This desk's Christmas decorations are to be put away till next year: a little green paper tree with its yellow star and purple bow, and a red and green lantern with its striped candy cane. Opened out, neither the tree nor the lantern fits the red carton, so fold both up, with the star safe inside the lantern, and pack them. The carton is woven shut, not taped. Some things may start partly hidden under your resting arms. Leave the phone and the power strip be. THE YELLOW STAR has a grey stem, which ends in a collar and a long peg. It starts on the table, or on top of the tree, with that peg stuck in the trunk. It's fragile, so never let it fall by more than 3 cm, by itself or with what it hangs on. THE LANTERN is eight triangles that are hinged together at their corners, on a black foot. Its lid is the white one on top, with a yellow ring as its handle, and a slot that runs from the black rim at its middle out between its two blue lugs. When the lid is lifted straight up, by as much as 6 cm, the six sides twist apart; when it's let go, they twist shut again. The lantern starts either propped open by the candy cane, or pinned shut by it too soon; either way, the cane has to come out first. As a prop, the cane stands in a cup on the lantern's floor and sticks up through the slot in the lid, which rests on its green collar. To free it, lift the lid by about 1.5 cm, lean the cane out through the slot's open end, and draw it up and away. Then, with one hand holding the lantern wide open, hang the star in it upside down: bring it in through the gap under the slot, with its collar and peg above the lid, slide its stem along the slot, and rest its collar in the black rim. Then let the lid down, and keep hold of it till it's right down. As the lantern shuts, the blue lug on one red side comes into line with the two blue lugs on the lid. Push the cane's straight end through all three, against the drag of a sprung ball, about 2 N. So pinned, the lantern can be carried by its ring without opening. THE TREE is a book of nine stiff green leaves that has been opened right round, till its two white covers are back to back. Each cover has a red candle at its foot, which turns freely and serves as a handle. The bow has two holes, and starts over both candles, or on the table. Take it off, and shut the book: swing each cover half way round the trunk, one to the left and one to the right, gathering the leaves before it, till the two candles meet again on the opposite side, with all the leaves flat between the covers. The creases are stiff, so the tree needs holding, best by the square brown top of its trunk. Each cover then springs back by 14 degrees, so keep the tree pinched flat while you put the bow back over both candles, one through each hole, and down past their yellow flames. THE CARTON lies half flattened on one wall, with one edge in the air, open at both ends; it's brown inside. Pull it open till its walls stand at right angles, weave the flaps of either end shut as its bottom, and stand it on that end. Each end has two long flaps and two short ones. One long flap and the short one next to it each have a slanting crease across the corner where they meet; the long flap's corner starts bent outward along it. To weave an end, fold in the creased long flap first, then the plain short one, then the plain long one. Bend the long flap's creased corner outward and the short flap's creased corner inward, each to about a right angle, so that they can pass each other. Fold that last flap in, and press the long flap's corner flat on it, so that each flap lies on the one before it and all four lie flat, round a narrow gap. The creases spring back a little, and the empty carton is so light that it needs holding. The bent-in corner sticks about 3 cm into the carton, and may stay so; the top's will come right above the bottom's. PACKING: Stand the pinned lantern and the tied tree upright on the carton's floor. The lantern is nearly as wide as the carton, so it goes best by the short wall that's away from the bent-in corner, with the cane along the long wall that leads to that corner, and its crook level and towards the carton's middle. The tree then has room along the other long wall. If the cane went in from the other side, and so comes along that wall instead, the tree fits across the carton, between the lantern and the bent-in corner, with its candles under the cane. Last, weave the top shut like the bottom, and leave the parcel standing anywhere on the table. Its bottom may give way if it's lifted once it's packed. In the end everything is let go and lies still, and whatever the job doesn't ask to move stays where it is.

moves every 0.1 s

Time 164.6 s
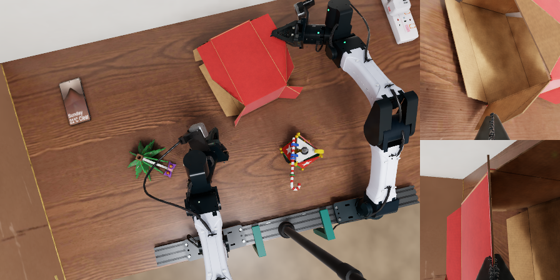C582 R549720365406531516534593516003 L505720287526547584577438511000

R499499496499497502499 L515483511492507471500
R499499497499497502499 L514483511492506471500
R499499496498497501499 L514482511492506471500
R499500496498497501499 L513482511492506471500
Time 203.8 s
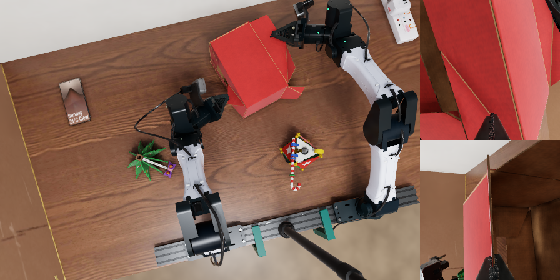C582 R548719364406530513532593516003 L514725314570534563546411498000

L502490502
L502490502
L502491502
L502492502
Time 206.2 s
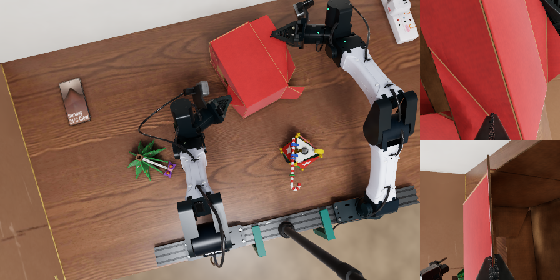C582 R548719364406530513532593516003 L516725313570531565546412492000

L510538488494500499500
L512538490493500498500
L515538494491499498500
L516538496490499498500
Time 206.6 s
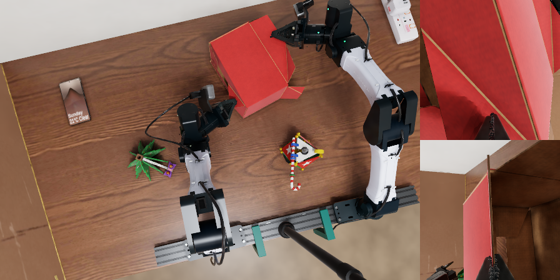C582 R548719364406530513532593516003 L521730311571529564546412489000

R494500496 L516527505493498499500
R487500493501500500499 L515518512495498500500
R488501493 L516516513495498500500
R489503491 L521514512496500499500
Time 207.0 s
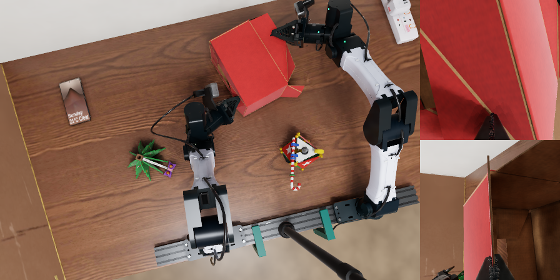C582 R549719366406530516533593518003 L524731314569530566546412491000

R488502489 L525513513496501499500
R487501486498497501499 L528514512496502499500
R484501483497496501499 L525514509496503499500
R482501480495494501499 L521515505496503499500
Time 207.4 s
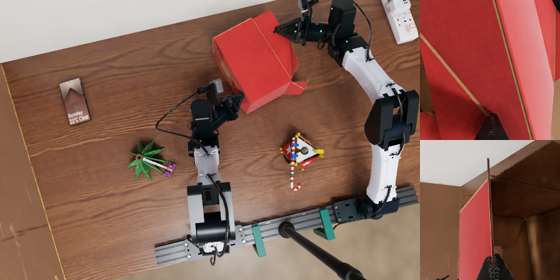C582 R551720369407531521535592519003 L527731317568529567546411492000

R479500478495493502499 L518515503496504500500
R478499478495493502499 L517515502496504500500
R483500480494493502499 L505516493496504499500
R487500482494493502499 L493517484494503499500
R490499484494493502499 L482518476493503498500
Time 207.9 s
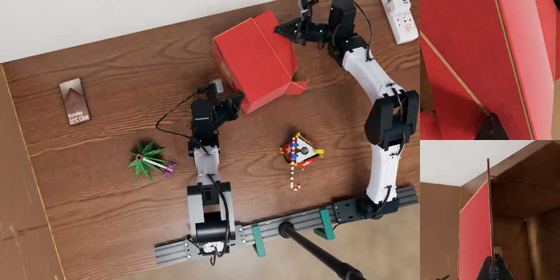C582 R551720368407531520534592519003 L526731316569530566545411494000

R490498485494493502499 L483517475494503498500
R492498487495494502499 L477511477497503499500
R494500489496495502499 L476506480
R495500491497496502499 L475504480
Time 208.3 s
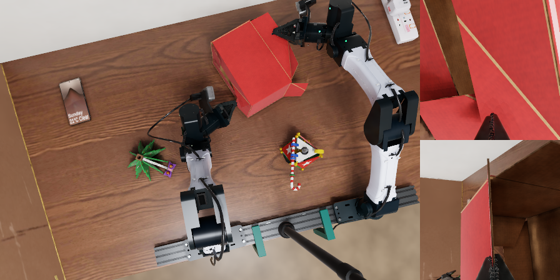C582 R549719367407531518534592517003 L520733310570532564544410497000

R496500491497496502499 L479505482
R496500491497496502499 L484507483
R495500491497496502499 L487508485
R496500491497496502499 L488509486
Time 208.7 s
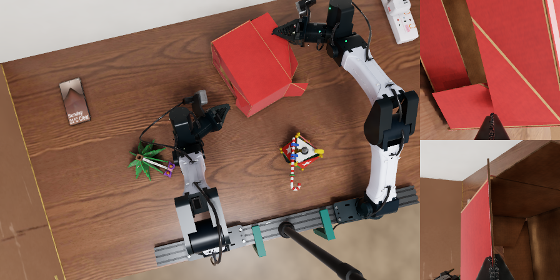C582 R549719367407531518534592517003 L515733308571532564544410496000

R496500491497496502499 L489509487500501501500
R496500491497496502499 L489509487
R496500491497496502499 L490509487
R496500491497496502499 L489509487
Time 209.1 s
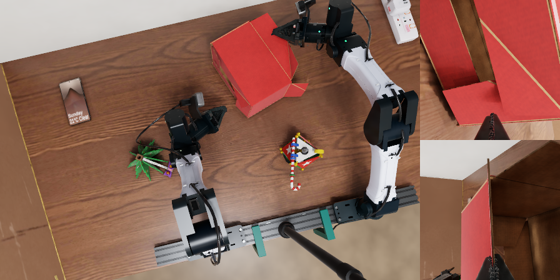C582 R549719366406531517534593517003 L513734306570532564545411495000

R497500493498497502499 L492508489499501500500
R499501495 L494507490
R501502498 L496506491
R501502498 L496506492
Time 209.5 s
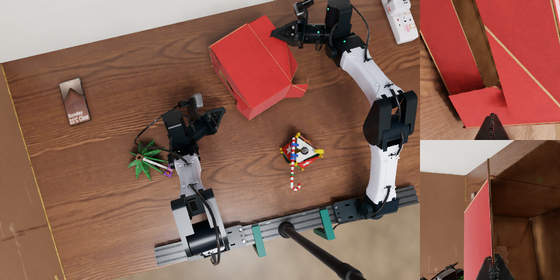C582 R548719365406530514532593516003 L512734305570532563546411494000

R502502499 L496506492
R502502499 L496506493
R502502499 L496506493
R502502499 L496506493
R502502499 L496507492
R501502499 L496506493
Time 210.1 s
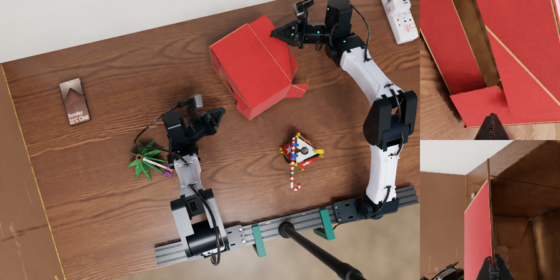C582 R548719365406530514532593516003 L511735305571532563546411494000

R502502499 L497506493
R502502500 L498505494
R502501500 L498505494
R502501500 L498505494
L498505494
L498505494
R502501500 L498505495
L498505495
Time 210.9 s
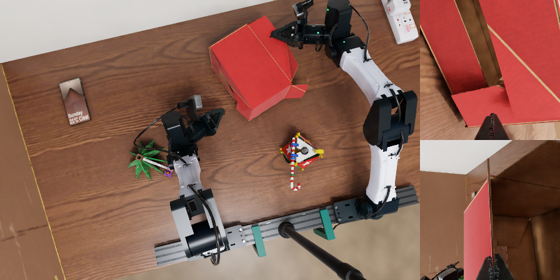C582 R548719364405530513532594516003 L511735304571532563545411494000

L498504496
L499504496
L499504496
L499504496
L499504496
L499503497
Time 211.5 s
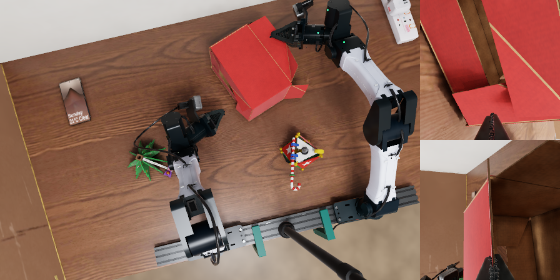C582 R548720364405529513531594516003 L511735304571532563545411495000

L499502498
hold
L499502499
L514502500499497501500
L529503501499494502500
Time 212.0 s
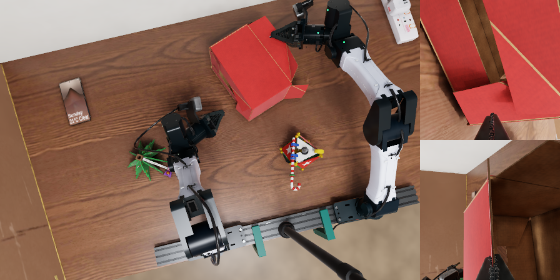C582 R548720364405529513531594516003 L512735303570531564546412493000

L529503502497493501500
L530502504495490499500
L526500507495486499500
L526507508493487499500
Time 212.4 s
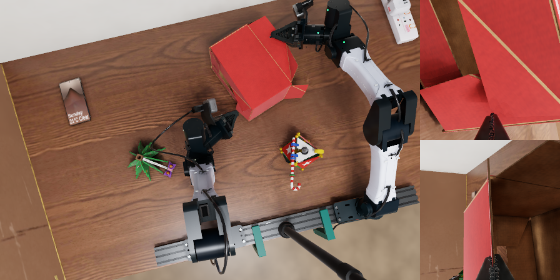C582 R548720364405529513531594516003 L522735303567531567547412494000

L523515510492488498500
L516512517495490499500
L515508523498492499500
R494500496 L514508525498494500500
